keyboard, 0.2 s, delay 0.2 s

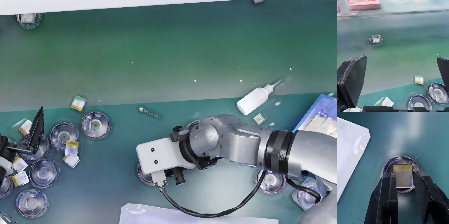R -25 917 107, -59 78 -19, -29 1 96, 20. L -242 804 185, 20 30 93, 98 -5 -19, 80. Camera 952, 0 98 22, 100 0 0

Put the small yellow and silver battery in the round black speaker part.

R> a2 f6 s1 x7
